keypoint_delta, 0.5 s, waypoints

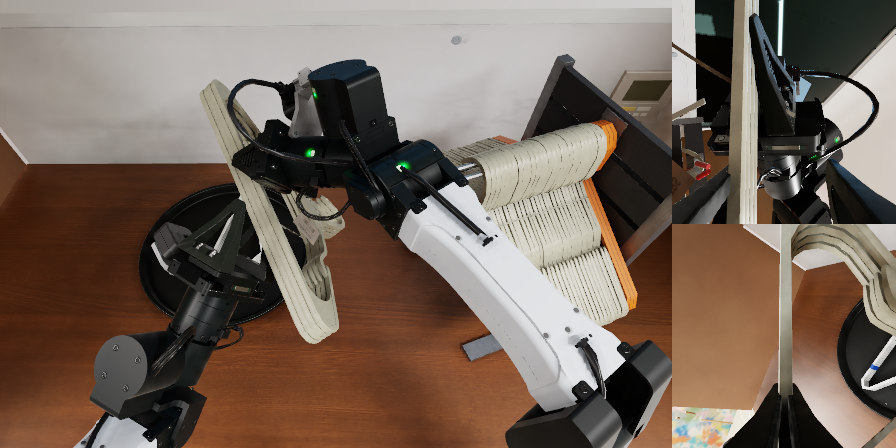R -124 388 393, -85 36 39, 49 80 35, 5. L -101 387 301, 44 -50 75, -41 -85 -32, 52. Camera 779, -1 80 60, 100 1 0

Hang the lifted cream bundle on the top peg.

R462479455556502583562465590 L472533449468496510461504524
